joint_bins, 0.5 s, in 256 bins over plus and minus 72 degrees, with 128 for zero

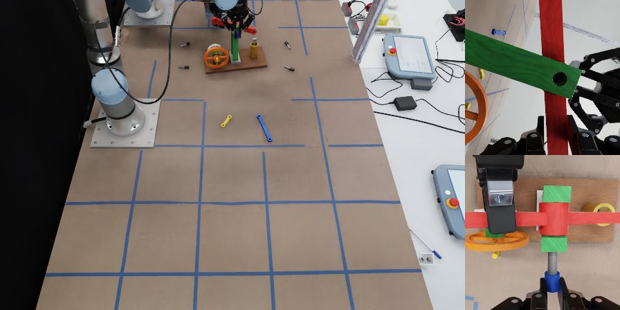R joints 111 -82 101 -109 -93 -79, 455 -76 200, 0 -6 -100, 99 16 -1, 16. L joints -88 -132 -131 83 10 -111, 396 -9 208, 22 -98 1, 34 8 94, 26. Camera 426 -1138 1018, 0 51 -86, 100 -1 0

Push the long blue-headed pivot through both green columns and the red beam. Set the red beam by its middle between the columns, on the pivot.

129 128 127 128 128 129 1 128 128 128 128 128 128 75
